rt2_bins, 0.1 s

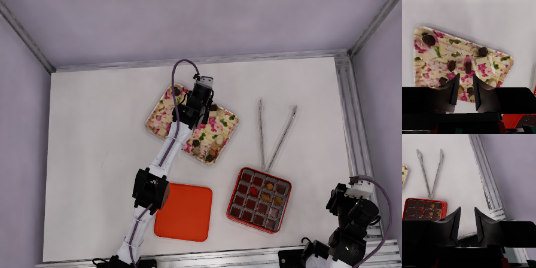R 191 -385 193, 78 -24 -58, -29 -96 0, 37. L 524 34 67, 49 -15 -86, -30 -95 0, 36. Camera 32 60 1455, 29 -2 -96, -7 -100 0

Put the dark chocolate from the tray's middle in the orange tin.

0 128 128 128 128 128 128 154 128 128 128 128 127 128 159
